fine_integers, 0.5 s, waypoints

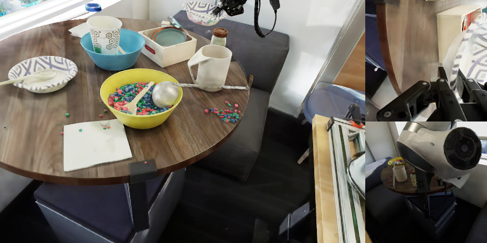R 544 -330 108, 50 59 -63, 40 49 78, 14. Camera 362 524 382, 21 -71 -67, -92 -37 10
54409,-32965,10774,8797,24398,11595,1435

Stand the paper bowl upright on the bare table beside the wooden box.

54001,-34914,4985,8615,24941,11447,1510
